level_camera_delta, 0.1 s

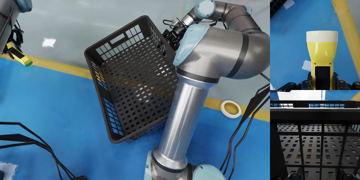R 164 611 725, -64 72 -26, -37 0 93, 59. L -508 511 561, -1 100 0, 57 1 82, 35. Camera 794, 3 81 59, 100 -3 0

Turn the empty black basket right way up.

R509524503497500507459 L500500500500500500465
